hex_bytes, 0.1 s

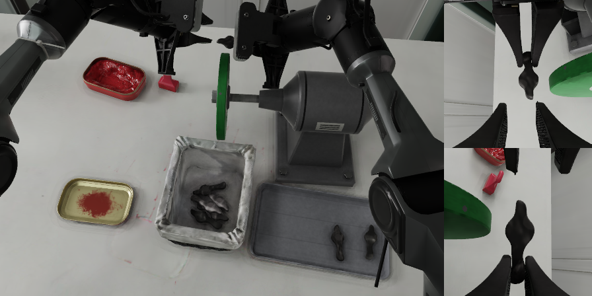R 47 529 546, -51 69 51, 5 -57 82, 11. L -32 489 535, 67 63 39, -9 59 -80, 24. Camera 724, 0 85 53, 100 0 0

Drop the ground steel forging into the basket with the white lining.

8017FD808804806801FFF803807801800800800C19
